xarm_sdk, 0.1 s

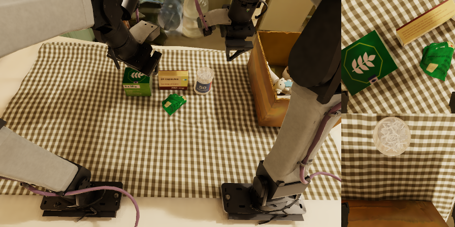R 384 -157 201, 11 5 -99, 99 5 11, 89. L 333 90 171, 35 -22 -91, -52 -85 0, 89. Camera -70 -3 548, 53 2 -85, 2 -100 -1
right.set_servo_cartesian([384.3, -157.2, 201.3, 173.4, -2.3, 93.2])
right.set_gripper_position(841)
left.set_servo_cartesian([333.2, 90.4, 170.6, -180.0, -24.4, -31.5])
left.set_gripper_position(845)

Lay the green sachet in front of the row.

right.set_servo_cartesian([384.3, -157.2, 201.2, 173.5, -2.3, 93.3])
right.set_gripper_position(850)
left.set_servo_cartesian([346.4, 137.5, 193.9, -180.1, -25.7, -24.7])
left.set_gripper_position(848)
